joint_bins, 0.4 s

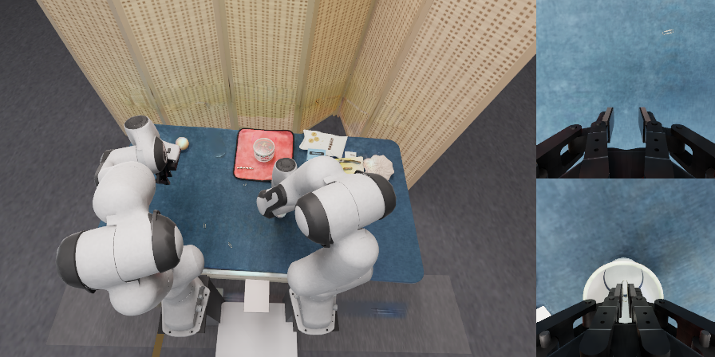R joints 10 -2 9 -162 1 160 93, 345 -128 74, 0 0 -100, -88 48 0, 7. L joints 22 -21 -11 -151 -6 129 64, 393 325 232, 0 -1 -100, -100 6 0, 28. Camera -196 -44 1231, 51 -2 -86, -1 -100 2

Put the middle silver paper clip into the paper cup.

126 128 130 128 128 128 128 0 128 128 128 128 128 128 128 85
